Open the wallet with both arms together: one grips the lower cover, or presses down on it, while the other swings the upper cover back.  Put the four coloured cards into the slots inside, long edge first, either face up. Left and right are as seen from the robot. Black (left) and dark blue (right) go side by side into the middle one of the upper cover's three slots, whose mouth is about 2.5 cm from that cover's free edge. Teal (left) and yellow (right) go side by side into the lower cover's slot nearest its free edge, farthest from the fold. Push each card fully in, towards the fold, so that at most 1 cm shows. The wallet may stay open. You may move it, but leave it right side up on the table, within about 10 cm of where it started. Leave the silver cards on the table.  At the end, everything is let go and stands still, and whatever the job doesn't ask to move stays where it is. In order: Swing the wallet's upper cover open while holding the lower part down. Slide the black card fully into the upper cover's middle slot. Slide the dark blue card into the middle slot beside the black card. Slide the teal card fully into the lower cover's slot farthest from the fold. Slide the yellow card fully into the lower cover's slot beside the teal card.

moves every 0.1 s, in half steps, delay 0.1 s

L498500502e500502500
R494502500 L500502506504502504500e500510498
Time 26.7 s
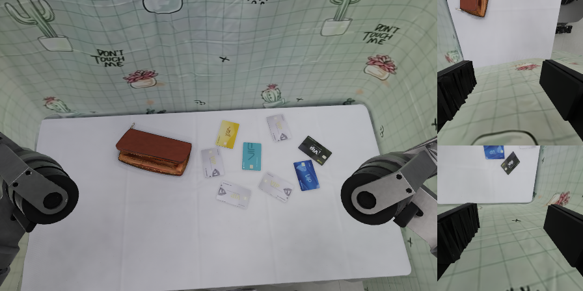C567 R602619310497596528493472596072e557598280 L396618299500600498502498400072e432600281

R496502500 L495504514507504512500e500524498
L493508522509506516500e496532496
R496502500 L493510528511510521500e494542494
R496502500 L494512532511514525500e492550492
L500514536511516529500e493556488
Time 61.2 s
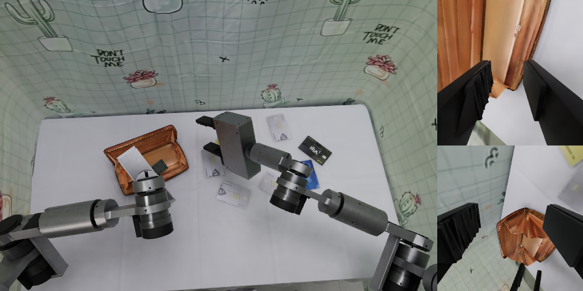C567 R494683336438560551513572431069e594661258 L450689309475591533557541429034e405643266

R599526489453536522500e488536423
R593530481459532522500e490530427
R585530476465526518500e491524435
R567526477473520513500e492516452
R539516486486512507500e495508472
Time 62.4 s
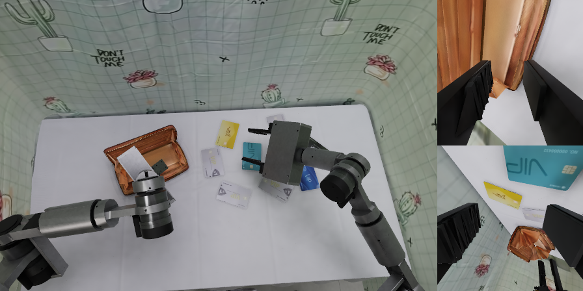C567 R520692331441568543478538410070e591669240 L450689309475591533557541429034e405643266

R600512533485518489500e493490518
R635514533477524485500e491486528
R649510519471530489500e488482533
R644504501468530492500e484480533
R625502480466526498500e482480531
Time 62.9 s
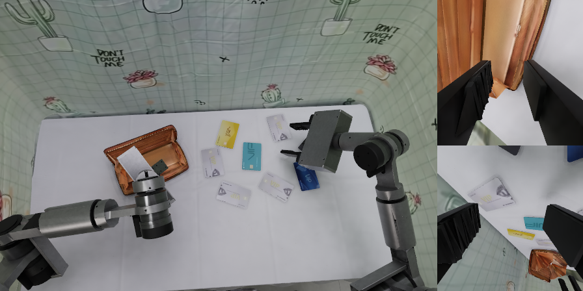C567 R556696335459584536461519410070e589666246 L450689309475591533557541429034e405643266

R596496467470522503500e485480527
R566494467476516505500e487484521
R535496480486510505500e491490514
R510498495496504502500e498496504
hold
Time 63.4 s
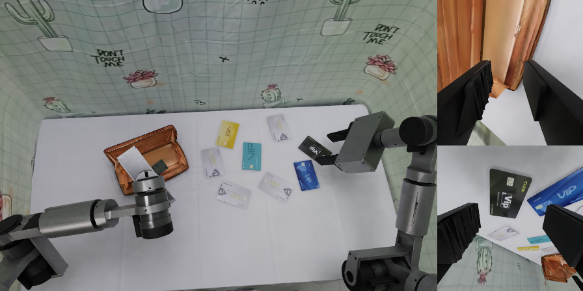C567 R572696329461589524449501414070e586663251 L450689309475591533557541429034e405643266

hold
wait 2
R500508500
R502514500
R500516500
R500516500e530510493
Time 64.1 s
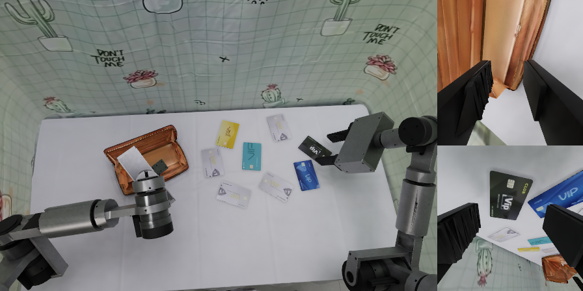C567 R573697329462589524449501414070e587663250 L450689309475591533557541429034e405643266

R502514498500498500500e538510496
R504514498
R502510500
R502508500
R502510498e528506497
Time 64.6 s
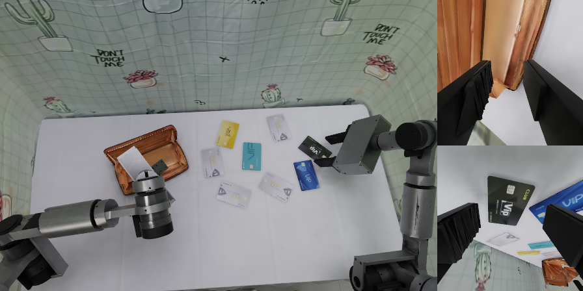C567 R573700329461589524449501414070e592665249 L450689309475591533557541429034e405643266

R500508498e534506498
R504510498
R502508500498498500500
R500506500
R500504502
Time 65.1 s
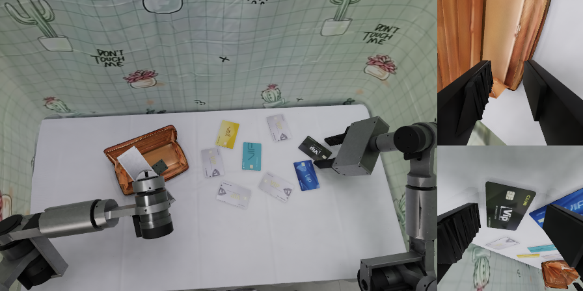C567 R573703329461589522450500413070e597666248 L450689309475591533557541429034e405643266

R500504500e526504495
R502504500e530504495
R504508498
R502506500
R500504498
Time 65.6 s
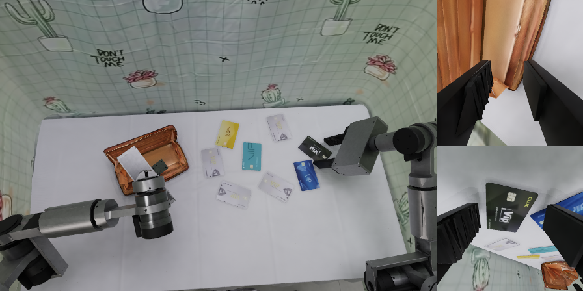C567 R573704329461589523450500413070e600666248 L450689309475591533557541429034e405643266

R500504498
R500504500e522502497
R500506500e526502497
R504506498
R500504500
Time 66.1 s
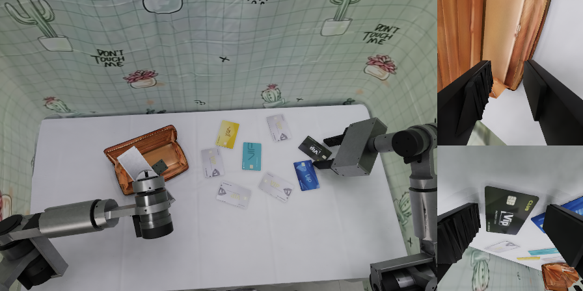C567 R573705329461589523450500413070e603667247 L450689309475591533557541429034e405643266

hold
hold
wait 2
R502498502e488500499
R502500500e464498500
Re460498498
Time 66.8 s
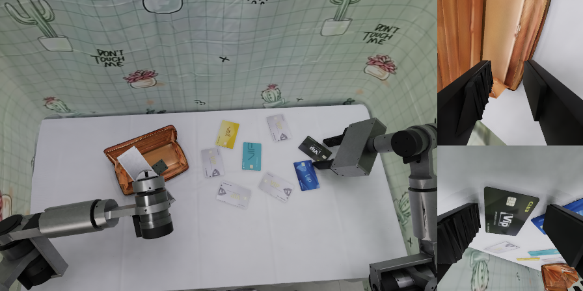C567 R573705329461589523451501413070e602667247 L450689309475591533557541429034e405643266

R494498500e480498499
hold
hold
hold
hold
hold
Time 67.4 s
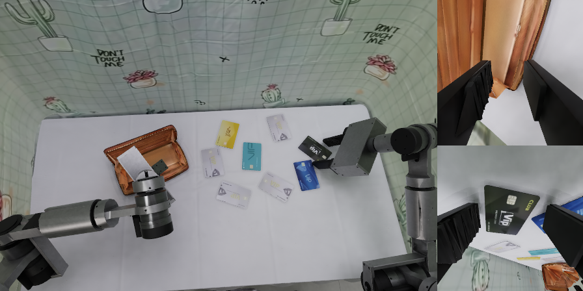C567 R572705329461589523451500413070e598666247 L450689309475591533557541429034e405643266

hold
R502508500
R502518500
R500512498
Re512502497
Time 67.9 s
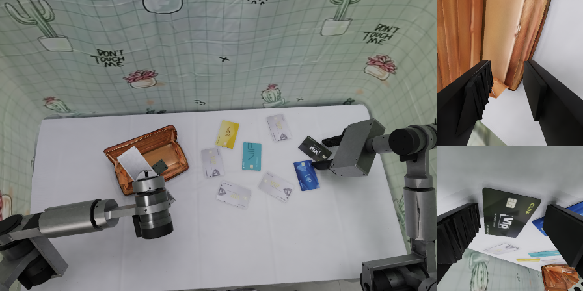C567 R572707329461589522451500413070e598666247 L450689309475591533557541429034e405643266

R500500500502500500495e512502499
R502502500500500500495
R502502500500500500491
R500500500500500500491
R500500498500500500491
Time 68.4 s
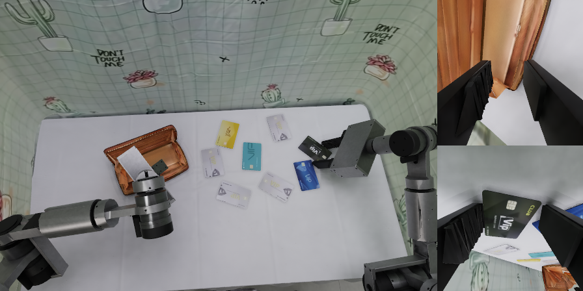C567 R573707329460589523450500413058e599667246 L450689309475591533557541429034e405643266

R500500500500500500491
R500500500500500500491
R500500500500500500495
R500500500500500500495
R498488500500500500495
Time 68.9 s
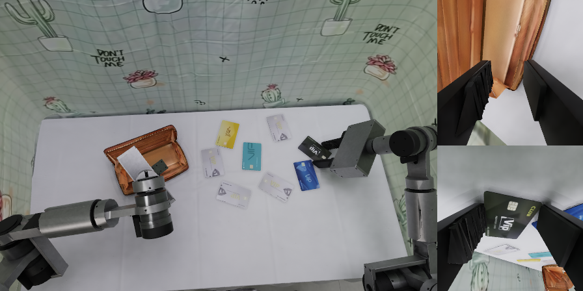C567 R573707329460589523450500413056e599667247 L450689309475591533557541429034e405643266

R494476500500500500505
R492474500
R490474502e513496511
R492474502e517496511
R494474500
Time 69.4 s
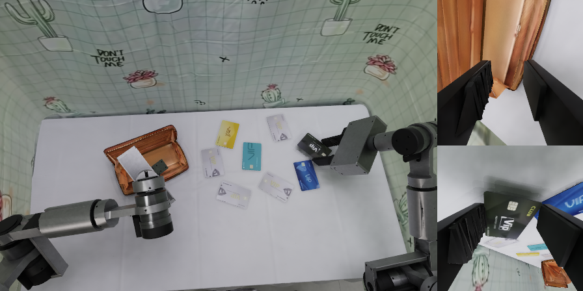C567 R571701329460589523450501413056e599666248 L450689309475591533557541429034e405643266

R492472500
R494480502
R498494502
Re512500501
Re512500501
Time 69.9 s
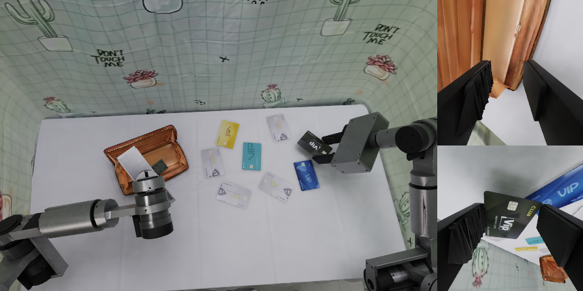C567 R570697329461589523450500413056e599665250 L450689309475591533557541429034e405643266

hold
hold
hold
L504498504504502502500e502500500
L515494515516506505500e510498500
L533486528530514507500e516498501
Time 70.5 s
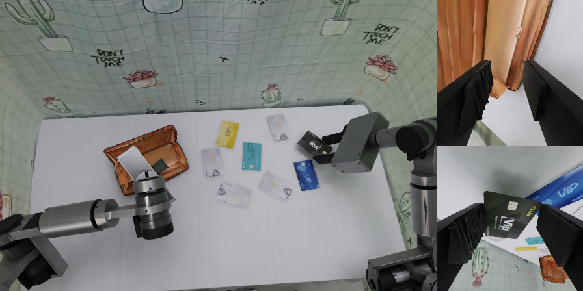C567 R570697329461589523450500413056e600665250 L451688310473589538555546430034e406643266

L553478531542522508500e522498499
L577468528552528507500e528498497
L597458515556536505500e534498496
L616454494556544503500e534500494
L628454470552548499500e536500494
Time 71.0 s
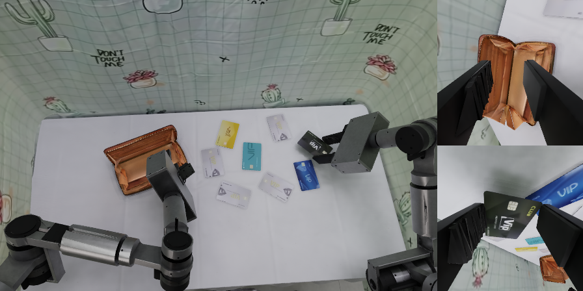C567 R570697329461589523450500413056e600665250 L474678316488557581533579449034e413643266

L629458444548550496500e534500492
L620466428540550496500e530502492
L600476423530546495500e522502493
L573486432522534495500e518502495
L540494456512520497500e512502495
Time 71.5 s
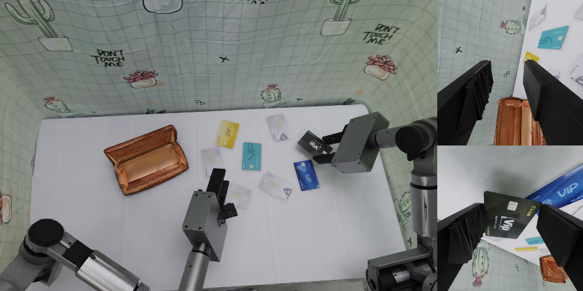C567 R570697329461589523450500413056e600665250 L503670299529526592520593468034e420643264

L515498485504508500500e502500498
hold
hold
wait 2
R476490497496494500500e497494514
R421468484488480501500e492478544
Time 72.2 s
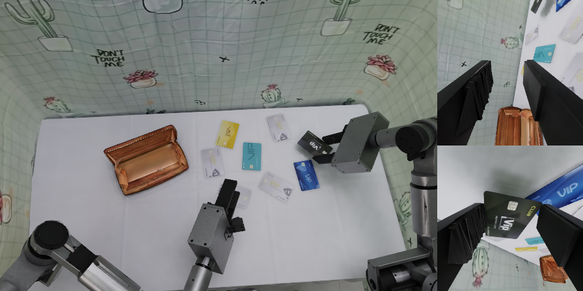C567 R569697329460589522451500413056e600664252 L506670296533524591519593468034e421643263

R380448466482466499500e486458571
R382440452480462493500e482446581
R418446452483466485500e482444573
R458464468489480487500e488460549
R484486491496492496500e495484520
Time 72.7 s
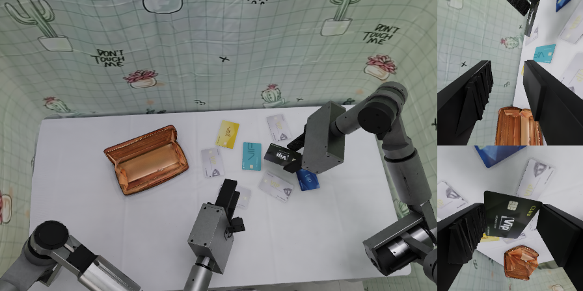C567 R542683317464593495478486403056e597654268 L506670296533524591519593468034e421643263

hold
hold
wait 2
R488494499e498494506
R458478496498492502500e497476526
R428462488496484502500e496454546
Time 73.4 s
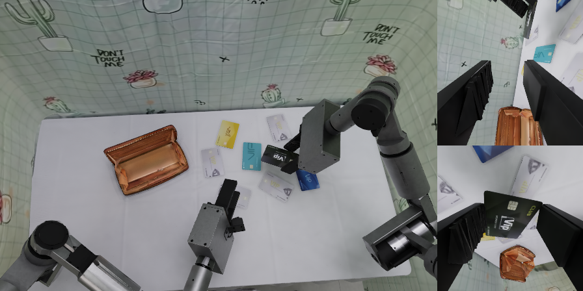C567 R539682316464593492481484403056e596648273 L506670296533524591519593468034e421643263

R417452478492484500500e493434558
R423452468488486495500e493422562
R438458467488490491500e493416558
R457466470489496489500e496422548
R477474479488500491500e496436534
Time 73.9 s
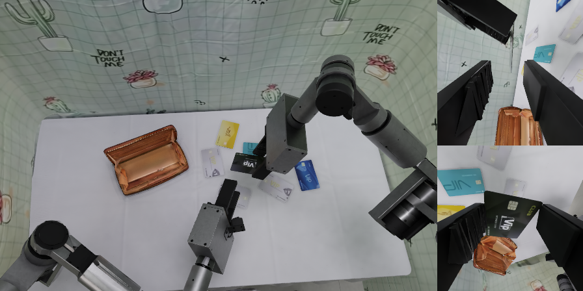C567 R520671308470593478490474404055e595632286 L506670296533524591519593468034e421643263

R489486489492502494500e499460520
R498496498e500484508
R500498500
hold
hold
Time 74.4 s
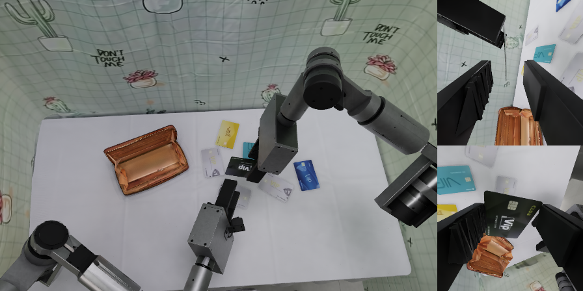C567 R518669306472593475488471405055e594625289 L506670296533524591519593468034e421643264

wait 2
L502502508500500500495
L501504516500498500495
L501504516500498500495
L501506516500500500495
L501504514500500500495
L501502512500498500495
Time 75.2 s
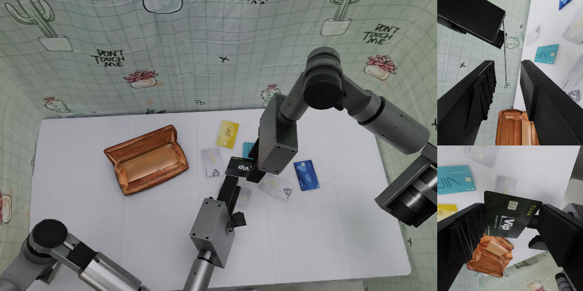C567 R518669306472593475488471405055e594625289 L507671299533524591519593469025e421643264

L501502512
L501504512
L502502510
L500502506
L502502506500500500495
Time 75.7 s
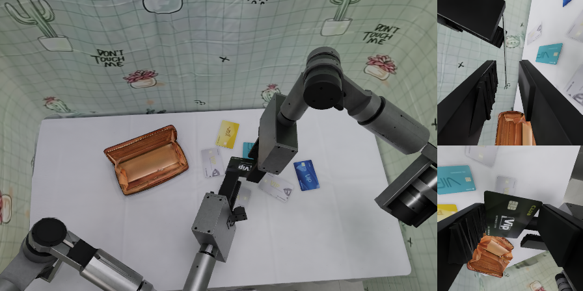C567 R518669306472593475488471405055e594625289 L507671302532524592519593469023e421642265

L502502506500500500495
L502500506500500500495
L502500506500500500495
L502500506
L502502506
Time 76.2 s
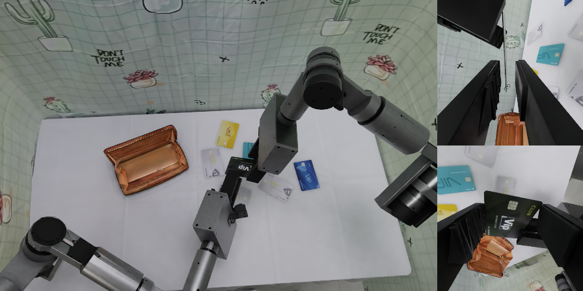C567 R518669306472593475488471405055e594625289 L508672303532524592519593469016e421642265

L500502504
L500502504
L502500504
L502500504
L502502504
